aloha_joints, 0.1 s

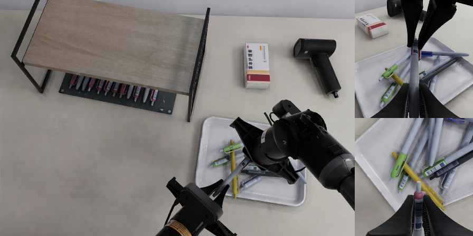R joints 25 98 -63 6 51 63, 301 -148 126, 13 15 -98, -65 -74 -20, 9. L joints -74 112 -41 -43 -47 16, 228 -82 123, 70 -60 -38, -65 -76 0, 9. Camera 81 0 877, 37 2 -93, 5 -100 0
[-1.296, 1.947, -0.720, -0.750, -0.815, 0.274, 0.09, 0.428, 1.710, -1.099, 0.097, 0.897, 1.102, 0.09]

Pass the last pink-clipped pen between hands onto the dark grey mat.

[-1.296, 1.947, -0.720, -0.748, -0.815, 0.273, 0.00, 0.428, 1.710, -1.099, 0.097, 0.897, 1.102, 0.00]
